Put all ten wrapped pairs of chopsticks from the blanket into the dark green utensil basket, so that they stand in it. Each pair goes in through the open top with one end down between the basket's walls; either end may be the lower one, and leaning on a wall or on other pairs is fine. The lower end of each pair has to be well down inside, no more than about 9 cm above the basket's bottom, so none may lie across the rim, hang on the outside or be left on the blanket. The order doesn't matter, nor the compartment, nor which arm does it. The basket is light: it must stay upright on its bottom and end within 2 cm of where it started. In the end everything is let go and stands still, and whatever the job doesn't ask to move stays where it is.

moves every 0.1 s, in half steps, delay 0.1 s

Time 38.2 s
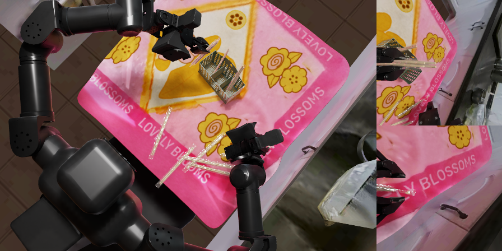C580 R567844286554583517530499405033e535791191 L513794363576564487490493401011e391749357

R500514496497508511500 L517496507502466490491e494534506
R498514496497508511500 L516498509502464492491e497536504
R496512497498506513500 L516498505502464490491
R496512497498506513500 L517498507504464491491
R497512499498508510500 L516502505506464490491
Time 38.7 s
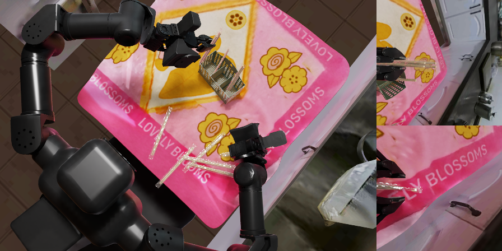C580 R566848284545588511525499403033e535791192 L517792367580557517524495403011e390756357

R496514500499508512500e507486510 L520502503507466492491
R493516499499508512500e509484509 L521504500505468493491
R499512498498506508500 L520502503506470494491
R500508500498504505500 L514506501504478495491
R498508501500504504500 L512506498503488496491e520520496
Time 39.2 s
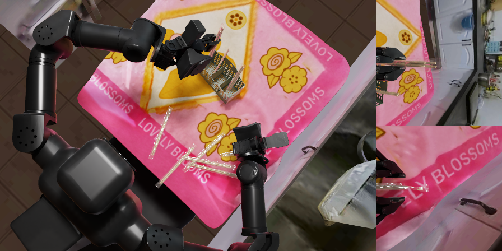C580 R565851284537593507519500402033e536789194 L521791370575549545552499415011e396760357

R496510500 L511508503502494499491
R496512500499502503500e506488503 L512504505502494499491
R496512500500502504500e507484505 L511502508502492499491
R500508500 L512504505502492499491
R502504499498502501500 L509506504
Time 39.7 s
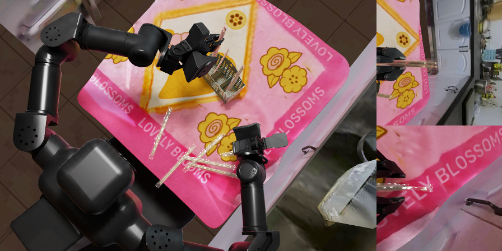C580 R563854283534594506517500401033e537788195 L524791371572547551558499418011e399763356

L504506503
L501506502
L500506500
L500506500
L500504500
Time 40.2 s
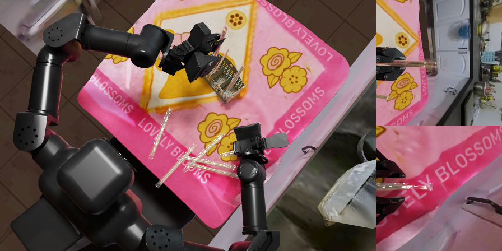C580 R563854283534594505516500401033e537788195 L525791371571546552559499420011e401763356

hold
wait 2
R503512501500500500505 L496530497
R505524502500502500505 L494558497
R504530500 L491580491
R499532498 L489578492
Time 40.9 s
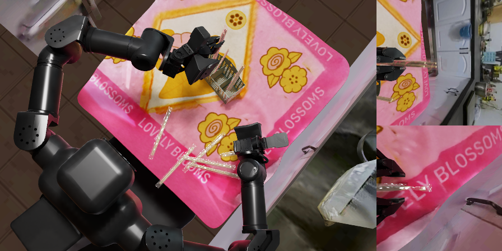C580 R564857284534594505516500401036e537788196 L525798371571546553560500420011e400767356

R498530496 L488576490
R498520496e503494501 L492550493
R499516498e504492503 L493550495e494536494
R504514500 L494556497e494544492
R506514499 L490572494
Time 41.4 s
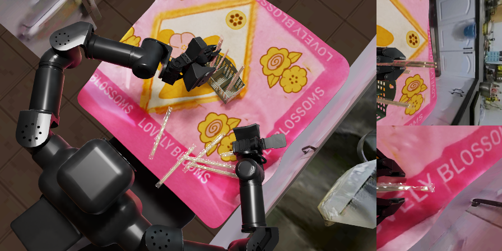C580 R564862284534594505516500401037e537789197 L523814370571546553559500419011e399775355

R502512499 L493556495
R500512500 L494546497
R499510498500500500463 L496526497498500501529
R499506498500500500463 L499510498498500501529
R499502498500500500474 L502498499500500500523
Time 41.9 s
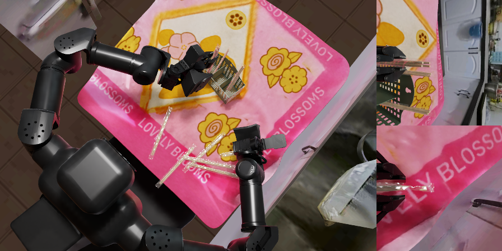C580 R564864284534594505515500401018e537790198 L521825369571547552560500420023e398781354

R499502498500500500492 L502498499500500500507
R499502498500500500492
R499502498500500500492
hold
hold
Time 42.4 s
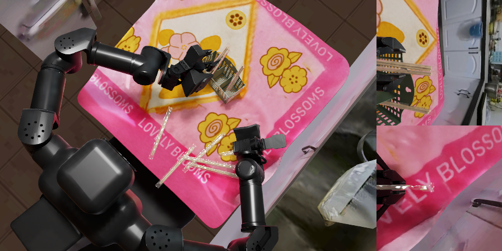C580 R564864284534594505515500401009e537789197 L521825368571547552559500420037e398781354

R498480501502496495492 L492490498
R499458503502492490492 L486486494
R498434510503486480492 L468482490497496506500
R500420518507482474492 L451484488491490514500
R497444515506486481492 L468484490493494508500
R496446514506486481492 L466492491493494508500e480502501
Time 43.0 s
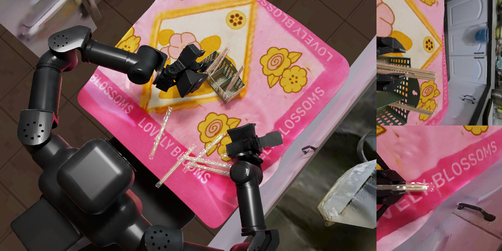C580 R564853285545588511525500403009e538786194 L514823367565553554563500422038e394779355

R495434516507482476492e508472485 L451502492491490514500e476504501
R496446514506486481492e508472489 L462502493491494509500
R495444516507486483492 L465504489490494507500
R494432519508482477492 L451512489490490512500
R494440519509486482492 L460510492492492511500
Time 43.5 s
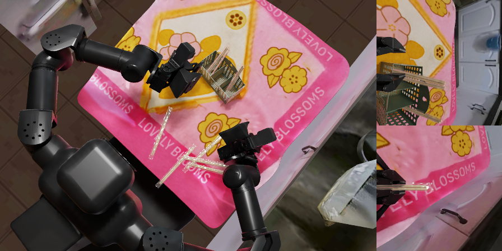C580 R562840288558579522538499407009e539782191 L504823365556563554569501427038e390778356

R492442520511486483492 L460512489491492509500
R493432524511482478492 L452516487489490510500
R491440521510486481492 L459516486489492510500
R491438525511486483492 L462516484489492508500
R490432528513482482492 L457520480489490508500
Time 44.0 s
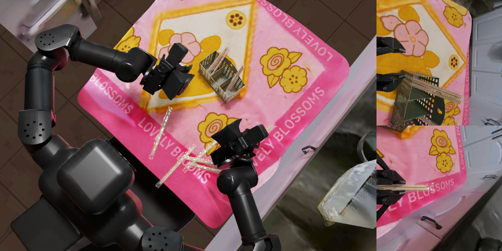C580 R560828293565567535548499412009e539779189 L494827363546572552574502432038e386778356

R492438527513486482492 L463520481491492509500
R492438527513486482492 L466522475489492508500
R486434534515482481492 L463524472487490509500
R490440528514486484492 L466522475489492508500
R490442532515486485492 L472522472489492508500
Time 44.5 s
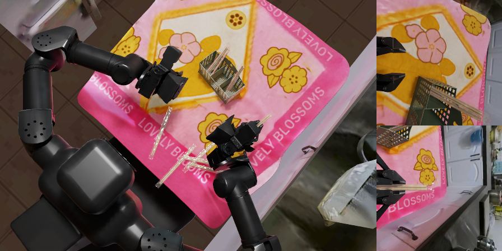C580 R557812301568551553561500421009e539776187 L484832357534581548579502439038e383780355

R488438538518484483492 L471526466487490509500
R490444532515486485492 L476524467489492508500e501494502
R487448536515486485492 L480524463488492507500e505492502
R486440546520484483492 L479526457486490507500
R489452540516486487492e499514512 L483524459489494508500
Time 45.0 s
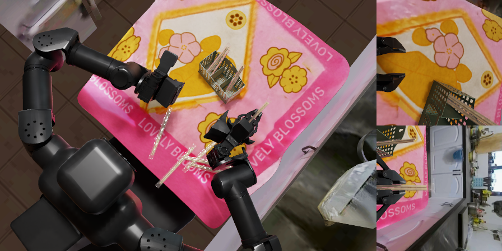C580 R555801308566536566570501429009e540775188 L478837350526587542584501446038e383780355

R492456540517486489492e498518513 L486528456486494507500
R489454549522484486492 L486532448484490508500e521500500
R491466539517490489492 L489526458488492507500e520490503
R492470540518488491492 L493524456488492507500
R488462554523482488492 L493530449484490508500
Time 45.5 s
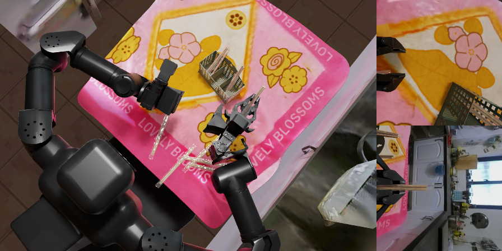C580 R551789320559514580580503441009e539779192 L474844339516593532588501453038e387781355

R494476540516490492492 L495526457488494507500
R494482544518490491492 L497528456487492505500e527492499
R491476557524484490492 L498532449483488507500e534490500
R496488540515488494492 L498524462489494506500
R500494534513492495492 L500520470493496504500
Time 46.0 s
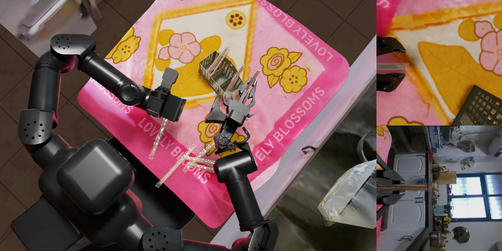C580 R548782332548494588588505453009e539784199 L474850327509597521592500461038e393782355

R497490538517490493492 L501522472495496503500
R496496539516490496492 L499524469495498503500e527486499
R501498531512494498492 L499520476495498503500e527474504
R500498525508496498492 L498508492
R500500521 L498504496
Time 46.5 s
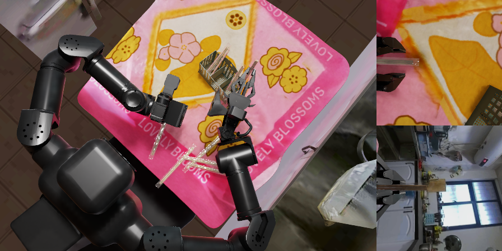C580 R547780340540482590591507460009e537789206 L475855321507598516593500463038e398780354

R500498518504498498492e492516515
R501496515e492516515 Le514468504
R505498513504500500492 Le516460505
R502496512 L497498504
R500496513504500500492
